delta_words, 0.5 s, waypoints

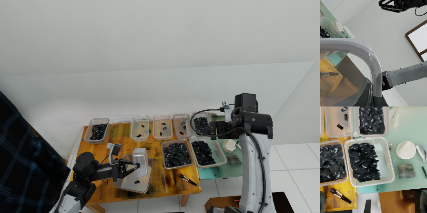R 243 573 378, 0 88 48, 100 0 1, 98. L -114 635 268, 98 7 20, 17 -80 -58, 2. Camera 887, -2 74 68, 100 3 0

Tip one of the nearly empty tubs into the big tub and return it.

R right 0 L right 16 down 12 near 12 tipaway 8 cw 13 tipleft 19 close 2
